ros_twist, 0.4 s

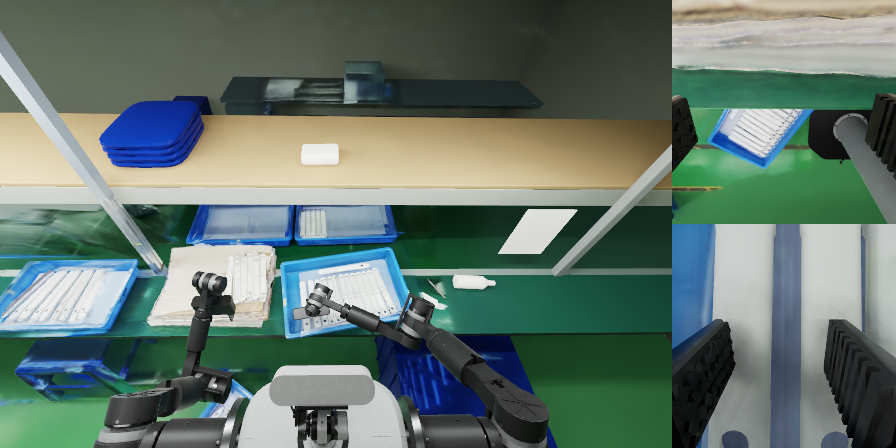R 526 72 42, 42 9 -90, 18 -98 -1, 40. L 477 435 97, -1 -1 -100, 2 -100 1, 80. Camera -85 -8 1253, 69 -2 -72, -1 -100 2

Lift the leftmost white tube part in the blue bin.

right_twist: {linear: {x: -0.002, y: -0.005, z: 0.026}, angular: {x: -0.01, y: 0.00, z: -0.01}}
right_gripper: {position: 0.040}
left_twist: {linear: {x: 0.000, y: 0.000, z: 0.000}, angular: {x: 0.00, y: 0.00, z: 0.00}}
left_gripper: {position: 0.080}
